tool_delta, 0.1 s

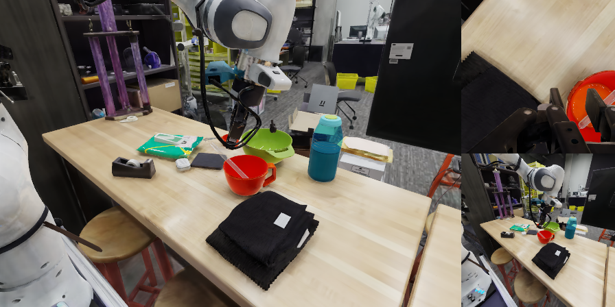R -5 278 591, -30 95 3, 4 -2 100, 29. Camera 482, -1 47 88, 100 2 0

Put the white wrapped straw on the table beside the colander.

R484522506493510513499
